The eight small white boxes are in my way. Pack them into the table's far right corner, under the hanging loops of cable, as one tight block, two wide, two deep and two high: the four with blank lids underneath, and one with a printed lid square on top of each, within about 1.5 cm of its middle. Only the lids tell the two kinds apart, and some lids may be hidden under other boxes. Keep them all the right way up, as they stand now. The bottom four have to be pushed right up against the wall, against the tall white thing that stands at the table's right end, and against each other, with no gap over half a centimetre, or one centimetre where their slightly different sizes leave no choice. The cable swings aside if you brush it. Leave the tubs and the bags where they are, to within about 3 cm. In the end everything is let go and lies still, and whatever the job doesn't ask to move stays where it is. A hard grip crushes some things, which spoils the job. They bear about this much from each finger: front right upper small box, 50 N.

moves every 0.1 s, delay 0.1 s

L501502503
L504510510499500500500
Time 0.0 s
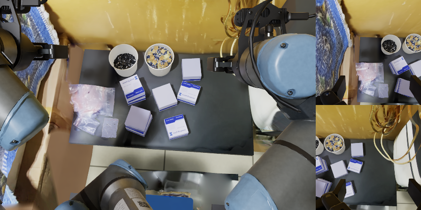C571 R544652320503589546600498497087 L434650328504588547600498496088

L509521521497500500500
L516533531496500500500
L527543539496500500500
L540552544497499500500
L555559544497499501500
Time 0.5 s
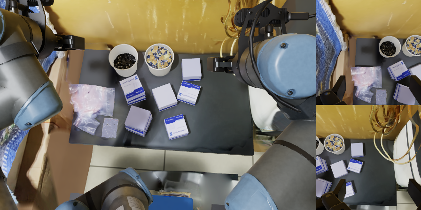C571 R544652320503589546600498497087 L442662340503590544600498496088

L567563540
L578565532500499501500
L583564521502498501500
L584560510503498501500
L579554500503498500500
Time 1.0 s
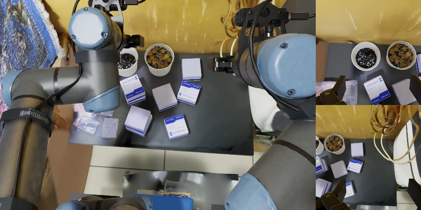C571 R544652320503589546600498497087 L474690355501590544600500499088

L568545493503499499500
L553535490
L532522492502499500500
L514510496
L503503498
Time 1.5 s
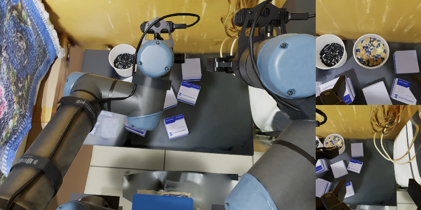C571 R544652320503589546600498497087 L499706352500588547600499500088

hold
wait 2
L504505503
L513517510
L527534519499499500500
L539551525
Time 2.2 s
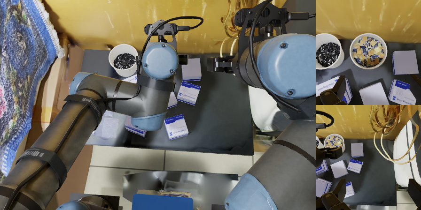C571 R544652320503589546600498497087 L502711354500588547600499501088

L548564524499498500500
L550572519500498500500
L547572512500497501500
L538562506
L525542502
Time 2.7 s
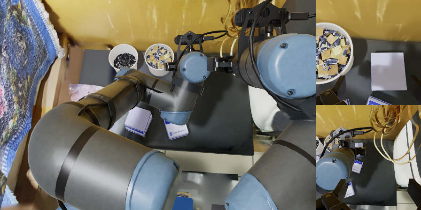C571 R544652320503589546600498497087 L522740362498589546600500504088

L512519501
L503505501
hold
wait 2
L500504503501500500492
L501509505501500500492
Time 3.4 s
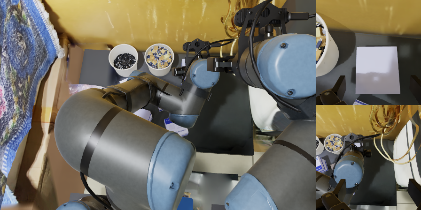C571 R544652320503589546600498497087 L527748362498589546600500505087

L500512506500500500492
L500510506
L500510506
L500511507
L500513507
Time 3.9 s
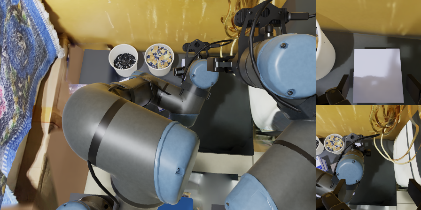C571 R544652320503589546600498497087 L527752364498589546600500505079

L499513508
L500509505500500500460
L500504503500500500460
L500500501500500500460
L500500501500500500460
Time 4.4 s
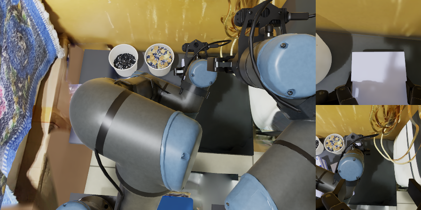C571 R544652320503589546600498497087 L527756367498588547600500505061

L500493500500500500460
L500487500500500500460
L501481500500508500460
L501481501501516500490
L501480500500522500490
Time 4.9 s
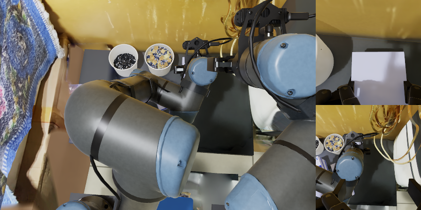C571 R544652320503589546600498497087 L527752367500589546600500499059

L501481500500522499490
L501481500500522500490
L500482500500521500490
L501481500500521500490
L501481499500521500490
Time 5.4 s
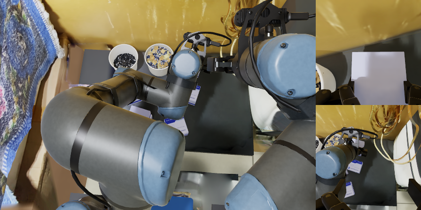C571 R544652320503589546600498497087 L528744367516589544594500466059

L500488499500514500490
L499494499500506500490
hold
hold
hold
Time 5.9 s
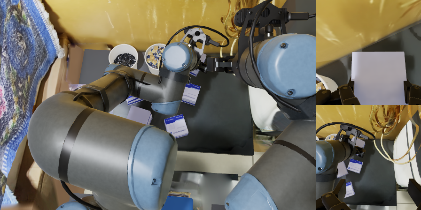C571 R544652320503589546600498497087 L528740366523589541587500451059

L504501498500502500490
L513504492500508501490
L527508483499518502490
L540513474498527502490
L549515466497533502490
L554516459498537502490
L556515454499540501490
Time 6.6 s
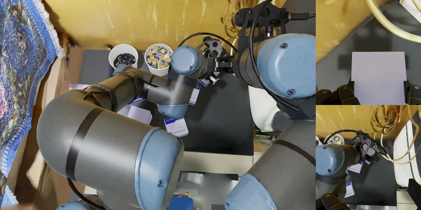C571 R544652320503589546600498497087 L543744356533590529565500424059

L555515451499541500490
L552513451500539498490
L546511453500536497490
L538508458500530496490
L529506467500524497490
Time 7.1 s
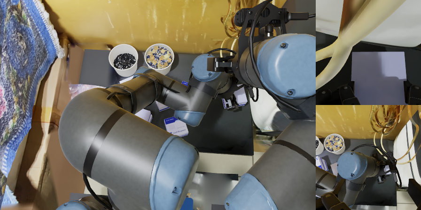C571 R544652320503589546600498497087 L565750334545589504511500401059

L518504479501515498490
L508502491501507499490
L502501498
hold
hold
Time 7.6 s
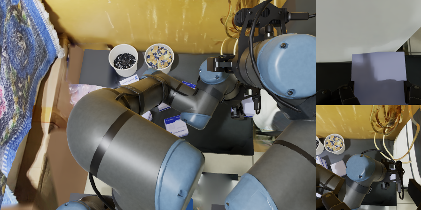C571 R544652320503589546600498497087 L571751327547588497493500400059

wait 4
L505504499
L509508499
L510508499
L505506501
L502505501
L500505501
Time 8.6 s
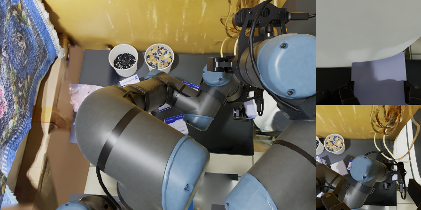C571 R544652320503589546600498497087 L574754327547588497493500400059

L500503501
L500501501500500500529
L500501500500500500529
L500500500500500500529
L500499501500500500523
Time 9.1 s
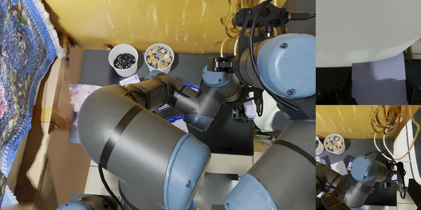C571 R544652320503589546600498497087 L574755327547588497493500400071

L498493500500500500510
L496488501
L492477501
L489473501
L483472499500508500500
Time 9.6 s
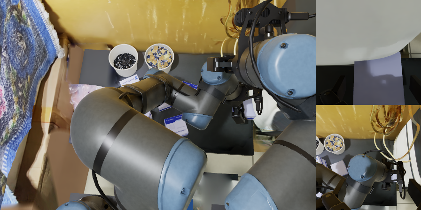C571 R544652320503589546600498497087 L572751327547588497493500400087

L478476498500515500500
L483486498500513500500
L493492501500506500500
hold
hold
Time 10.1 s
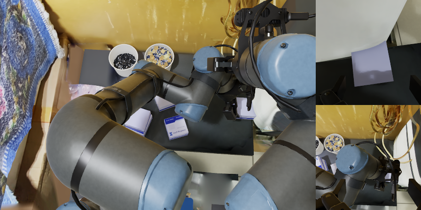C571 R544652320503589546600498497087 L566743326546588490479499402087

hold
hold
L495499502
L479497508502500501500
L456494514503500502500
L433491518503501504500
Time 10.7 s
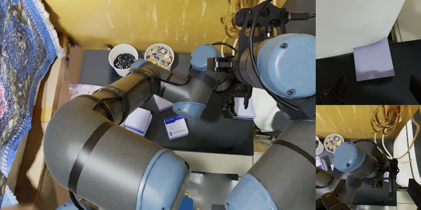C571 R544652320503589546600498497087 L562743328545589491479500402087

L416489517503502505500
L404488512503502506500
L397489503503503506500
L395491492501503505500
L399494482500504505500
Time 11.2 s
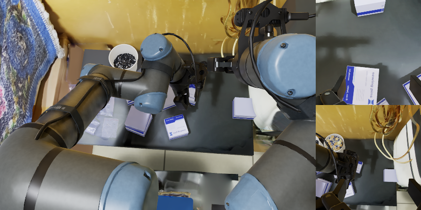C571 R544652320503589546600498497087 L522738333538592493476503403087

L408496474500504504500
L421498468500504503500
L435499466499504501500
L450500468498503501500
L464501474
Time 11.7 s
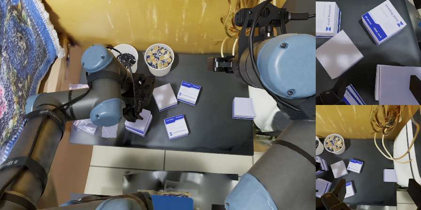C571 R544652320503589546600498497087 L484737321533594491470501405087

L479501482
L491501491
L498500497
hold
hold
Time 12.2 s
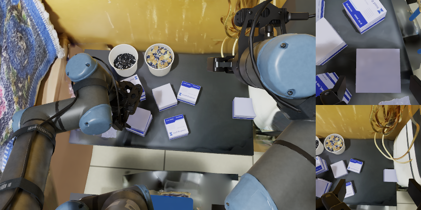C571 R544652320503589546600498497087 L477737316532594490469500405087

hold
L503506498
L505511496
L506513496
L505510498
L504510499
L504511498
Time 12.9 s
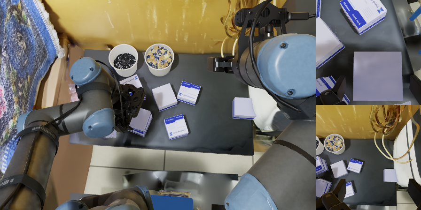C571 R544652320503589546600498497087 L479741315532594490469500405087

L505512498
L505512498
L504508499
L502504499500501500460
L501501499500501500460
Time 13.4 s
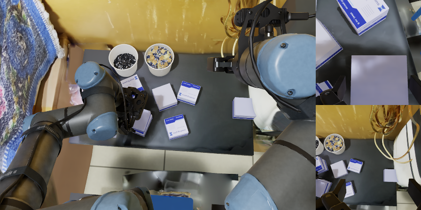C571 R544652320503589546600498497087 L480746314532594490469500405087

L501501500500501500460
L500500500500500500460
L500493500500500500460
L500486500500500500460
L510480502500492500460
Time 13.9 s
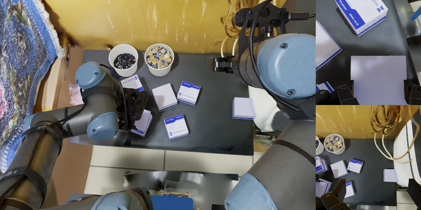C571 R544652320503589546600498497087 L480745314532594489468500405061

L519479504500484500490
L517486504500486500490
L507494502500494500490
hold
hold
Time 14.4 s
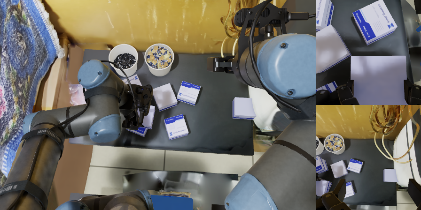C571 R544652320503589546600498497087 L485739315533594494482500402061

hold
L503500503
L511499509
L525498518500499501490
L541498526500497502490
L556500530500496502490
L570502529501496501490
L582505525501496500490
